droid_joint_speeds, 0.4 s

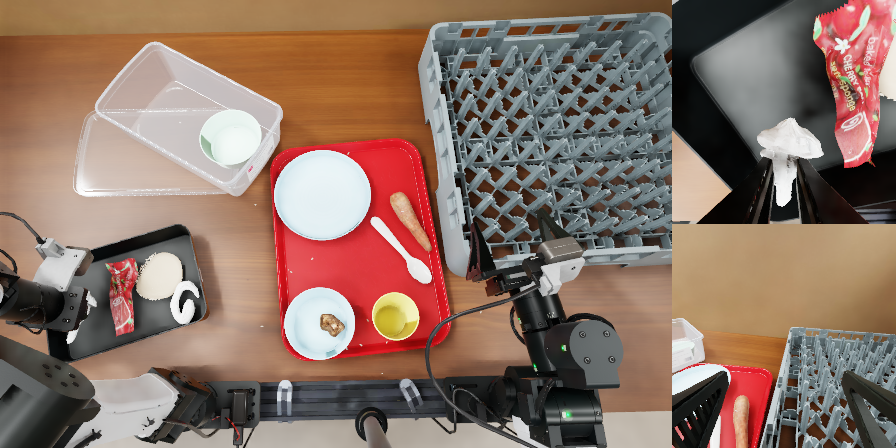R joints 0 0 2 -1 -10 -1, 240 -218 222, 98 18 1, 18 -98 2, 94. L joints 55 93 50 -46 -1 61, 151 465 52, 0 3 -100, -11 -99 -3, 19. Camera 65 29 789, 30 -1 -95, -2 -100 0

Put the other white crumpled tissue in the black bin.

[0.00, 0.00, 0.00, 0.00, 0.00, 0.00, 0.00, 0.03, 0.10, -0.08, 0.14, 0.00, 0.04, 0.83]
